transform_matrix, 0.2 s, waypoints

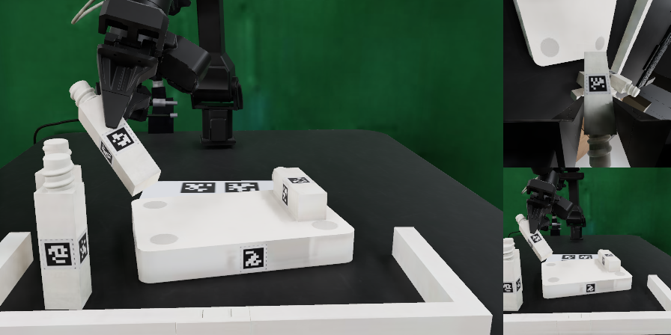R 447 -137 123, 63 -19 -75, 78 17 61, 26. Camera 1009 -67 230, -96 13 -26, 13 99 1
matrix: -0.014 0.777 0.630 0.447 0.967 0.172 -0.191 -0.137 -0.256 0.606 -0.753 0.123; gripper: 0.026

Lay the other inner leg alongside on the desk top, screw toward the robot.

matrix: 0.308 0.698 0.647 0.438 0.944 -0.307 -0.118 -0.106 0.116 0.647 -0.754 0.118; gripper: 0.019
